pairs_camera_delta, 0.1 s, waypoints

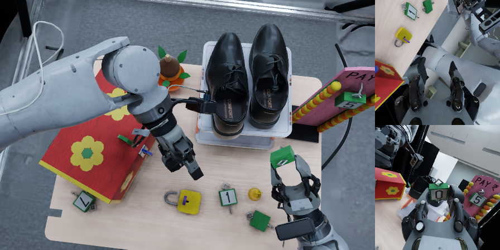R 205 80 650, -43 -88 -18, 86 -34 -39, 46. L 4 93 645, 43 77 47, 53 21 -82, 53. Camera 943, 0 -24 -97

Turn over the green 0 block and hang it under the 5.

R: position x=+51 y=-30 z=+23 rotation rx=-9.5 ry=-5.7 rz=+12.7 grip=-14 | L: position x=-19 y=-3 z=+21 rotation rx=+11.7 ry=+2.5 rz=+13.3 grip=-8
